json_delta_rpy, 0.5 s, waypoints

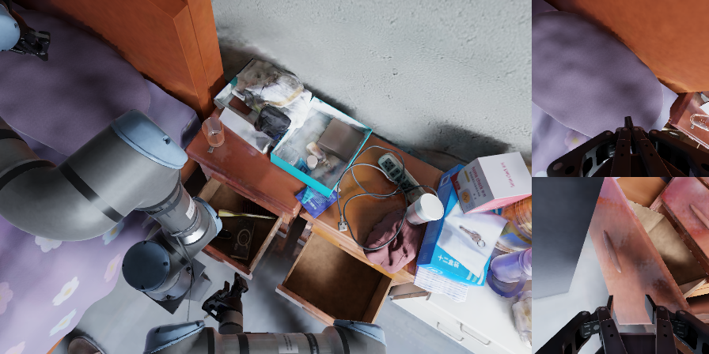R 96 165 -227, 60 46 -66, 80 -32 50, 52. L 272 806 362, 20 11 -97, 59 -81 3, 0. Camera 65 1 1072, 31 20 -93, 54 -84 0

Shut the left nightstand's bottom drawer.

{"right": {"position": {"x": 157.3, "y": 35.0, "z": -1.7}, "rotation": {"roll": 10.2, "pitch": 10.9, "yaw": -28.0}, "grip": 0.59}, "left": {"position": {"x": 0.3, "y": 0.1, "z": -0.1}, "rotation": {"roll": -0.1, "pitch": 0.1, "yaw": -0.1}}}
